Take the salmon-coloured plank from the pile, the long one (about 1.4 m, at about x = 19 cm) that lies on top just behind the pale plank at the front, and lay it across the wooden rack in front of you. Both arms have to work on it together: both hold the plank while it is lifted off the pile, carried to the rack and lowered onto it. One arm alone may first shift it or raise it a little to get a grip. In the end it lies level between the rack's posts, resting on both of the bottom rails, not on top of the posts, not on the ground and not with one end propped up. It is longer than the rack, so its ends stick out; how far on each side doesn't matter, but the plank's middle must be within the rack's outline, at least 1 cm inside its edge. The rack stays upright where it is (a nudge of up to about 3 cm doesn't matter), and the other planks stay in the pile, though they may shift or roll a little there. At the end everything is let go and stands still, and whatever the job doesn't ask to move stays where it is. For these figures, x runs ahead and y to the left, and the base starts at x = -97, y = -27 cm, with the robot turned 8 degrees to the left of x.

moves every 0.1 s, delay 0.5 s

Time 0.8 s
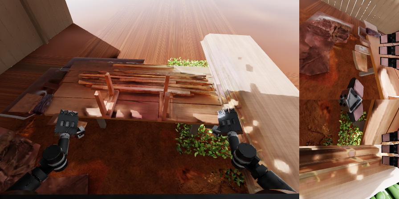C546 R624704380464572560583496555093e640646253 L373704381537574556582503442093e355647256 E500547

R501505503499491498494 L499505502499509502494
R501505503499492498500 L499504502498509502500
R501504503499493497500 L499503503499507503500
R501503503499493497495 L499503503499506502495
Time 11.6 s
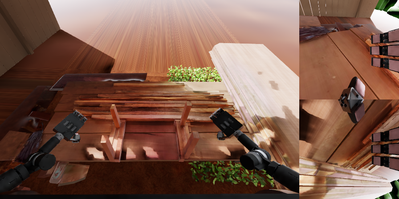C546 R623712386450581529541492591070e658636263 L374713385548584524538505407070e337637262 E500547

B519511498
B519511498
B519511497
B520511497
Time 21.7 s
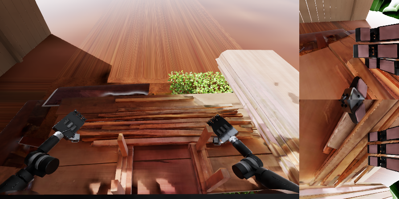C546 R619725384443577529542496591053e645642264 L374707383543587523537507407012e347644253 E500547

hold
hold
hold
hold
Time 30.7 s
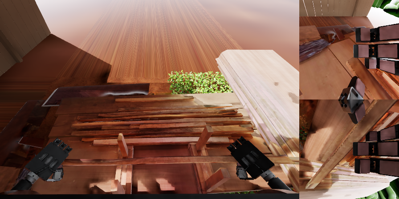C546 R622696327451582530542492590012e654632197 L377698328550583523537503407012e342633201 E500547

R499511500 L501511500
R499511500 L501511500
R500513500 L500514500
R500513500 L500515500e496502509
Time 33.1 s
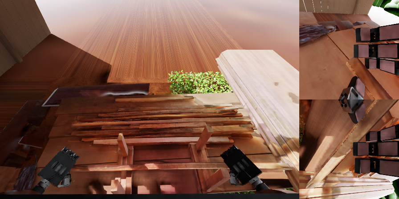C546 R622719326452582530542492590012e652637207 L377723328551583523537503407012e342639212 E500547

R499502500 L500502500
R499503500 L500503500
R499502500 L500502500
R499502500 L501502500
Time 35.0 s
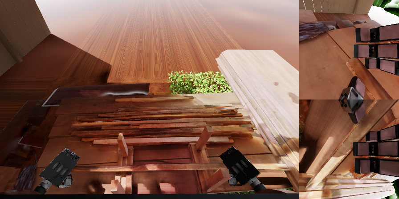C546 R622723326452582530542491590012e652639209 L377726328551583523537503407012e343640214 E500547

R499502500 L501502500
R499502500 L500502500
R500500500 L500500500
R500500500 L500500500
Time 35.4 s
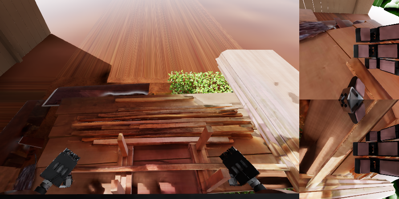C546 R622723326452582530542492590012e652639209 L377727328551583523537503407012e343640214 E500547

hold
hold
R500500500500500500540 L500500500500500500540
R500500500500500500540 L500500500500500500540
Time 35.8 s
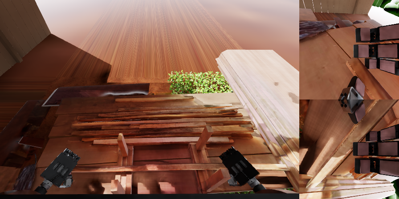C546 R622724327452582530542491590012e651639209 L377728329551583523537503407012e343640215 E500547

R500501500500500500521 L500501500500500500521
R500501500500500500508 L500501500500500500507
hold
hold
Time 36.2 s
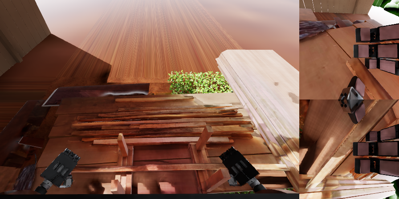C546 R622724327452582530542492590025e651639209 L377728329551583523537503407025e343640215 E500547

hold
hold
hold
R500495498 L500495497
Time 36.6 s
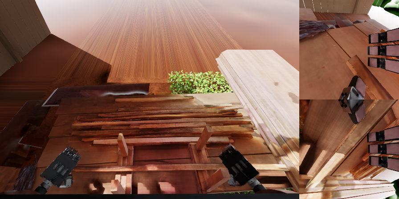C546 R622724327452582530542492590059e651639209 L377728329551583523537503407059e343640215 E500547

R500490495 L500490495
R500479495 L500479495
R500469497 L500469497
R501465498 L499465498
R501464499 L499464499
R501470500 L499470499
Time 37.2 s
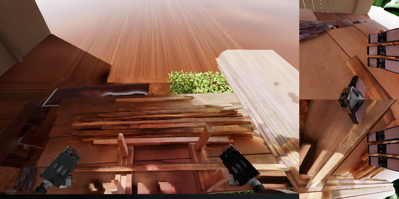C546 R622723326451582530542492590059e652638208 L377726328551583523537503407058e343640213 E500547

R501477500 L499477499
R501488499 L499489499
R500497499 L499498499
hold
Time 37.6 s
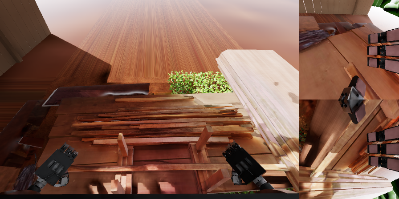C546 R622709325451582530542492590059e654634202 L377713327551583523536503407058e341636207 E500547

hold
hold
hold
hold
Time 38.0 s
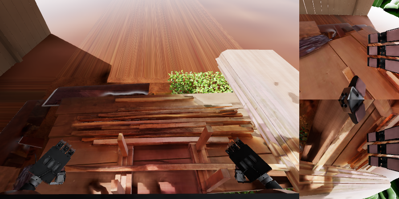C546 R622702325451582530542492590059e655632198 L377705327551583523537503407058e340633203 E500547

hold
hold
hold
hold
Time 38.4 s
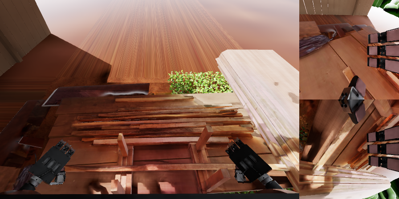C546 R622702325451582530542492590059e654632198 L377705327551583523537503407058e340633203 E500547

hold
hold
hold
hold
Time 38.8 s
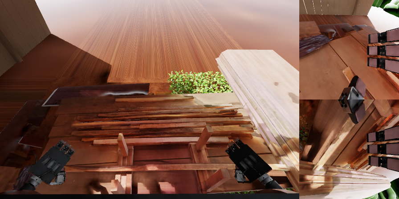C546 R622702325452582530542492590059e654632198 L377705327551583523537503407058e340633203 E500547

done
